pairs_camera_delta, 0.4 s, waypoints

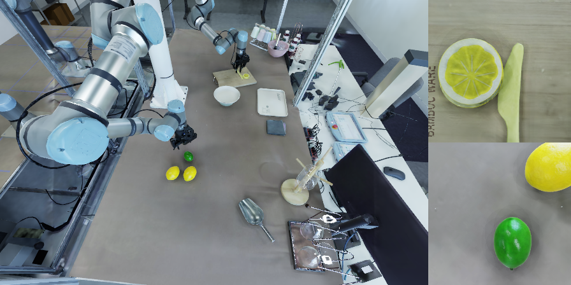R -178 14 1092, -1 58 81, -78 50 -37, 78. L 218 -640 1645, 0 57 82, -95 27 -19, 35. Camera 997, 1 -58 -81

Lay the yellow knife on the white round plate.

R: position x=+0 y=+0 z=+0 grip=+1 | L: position x=+0 y=+2 z=+1 rotation rx=-0.3 ry=-0.2 rz=+0.2 grip=-34
